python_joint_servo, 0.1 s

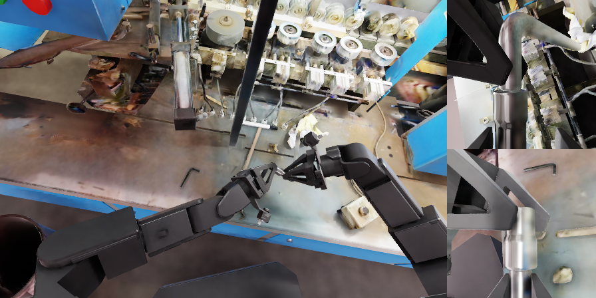R joints -29 46 29 -94 -89 31 68, 411 -177 176, 11 81 -57, 82 -40 -41, 14. L joints 55 -19 -91 93 -54 3 -19, 435 -131 179, 50 -87 -1, 32 19 -93, 41. Camera 230 88 766, 42 -16 -89, -18 -98 9
right.servo_j([-0.510, 0.803, 0.503, -1.648, -1.551, 0.539, 1.187])
right.gripper.move(0.014)
left.servo_j([0.967, -0.335, -1.588, 1.628, -0.950, 0.045, -0.326])
left.gripper.move(0.041)

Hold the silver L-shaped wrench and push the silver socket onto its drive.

right.servo_j([-0.510, 0.803, 0.503, -1.649, -1.551, 0.539, 1.188])
right.gripper.move(0.000)
left.servo_j([1.031, -0.395, -1.572, 1.574, -0.894, 0.111, -0.141])
left.gripper.move(0.042)
